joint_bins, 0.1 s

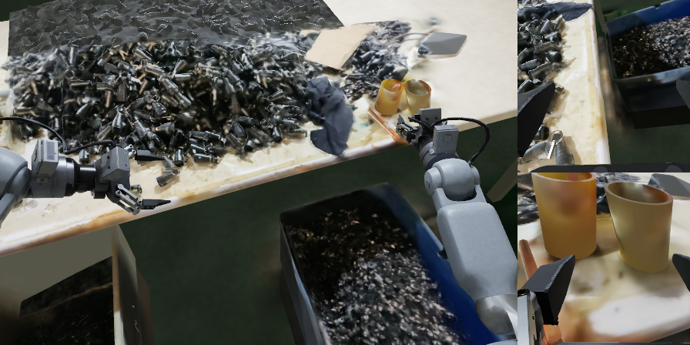R joints -41 42 30 69 35 -21 3, 687 -671 45, 89 -37 -27, -34 -93 15, 80. L joints -24 -51 56 -69 -55 -1 61, 599 10 144, 5 -88 -47, -97 7 -23, 98. Camera 102 -29 768, 58 -19 -79, -31 -95 0

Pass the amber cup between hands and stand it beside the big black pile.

132 134 127 129 127 125 136 210 128 128 128 128 128 128 128 255
